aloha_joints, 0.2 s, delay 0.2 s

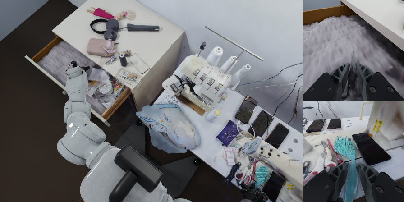R joints -139 -51 120 -107 55 23 -7, 319 -519 13, 73 -23 -64, -31 -95 0, 25. L joints 81 -52 -122 -31 -36 23 8, 260 764 -136, 28 58 -77, 90 -44 0, 15. Camera 94 -16 1044, 24 19 -95, 62 -78 0
[1.413, -0.899, -2.121, -0.540, -0.636, 0.400, 0.140, 0.19, -2.419, -0.884, 2.100, -1.876, 0.968, 0.394, -0.129, 0.32]

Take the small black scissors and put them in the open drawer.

[1.413, -0.899, -2.120, -0.540, -0.636, 0.400, 0.140, 0.33, -2.415, -0.880, 2.098, -1.875, 0.969, 0.404, -0.134, 0.00]
